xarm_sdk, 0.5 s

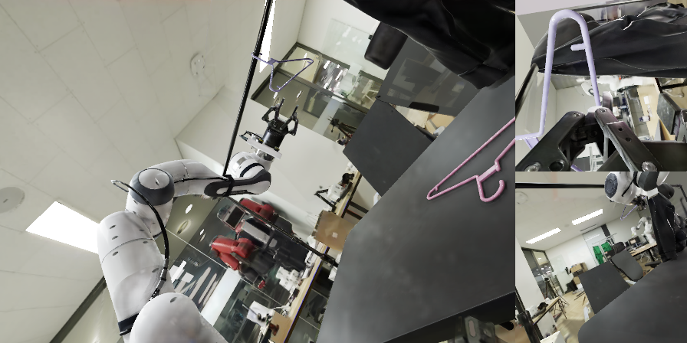R 746 -109 522, 31 -95 -4, 15 9 -98, 49. Camera -58 -566 339, 68 71 18, 46 -22 -86
arm.set_servo_cartesian([746.1, -108.6, 522.5, -92.6, 10.1, -162.6])
arm.set_gripper_position(473)

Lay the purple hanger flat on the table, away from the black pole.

arm.set_servo_cartesian([753.0, -98.9, 558.4, -89.8, 0.8, -155.3])
arm.set_gripper_position(471)
